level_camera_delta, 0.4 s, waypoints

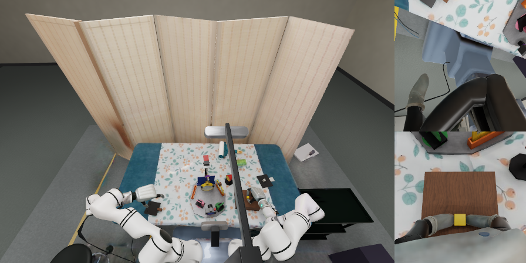R 346 1149 456, -50 87 4, 9 0 100, 15, tips 2 97 111, -11 115 141, -15 84 77, -31 79 71, -50 84 67. L -266 971 365, 36 86 -36, 88 -18 45, 90, tips 33 74 140, 45 151 142, 39 79 81, 55 75 68, 71 79 61. Camera 1216, -1 72 70, 100 1 0

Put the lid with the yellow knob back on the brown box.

R500501499500500500521t499498505i500508503 L499558508509470522446t494517486i504473499
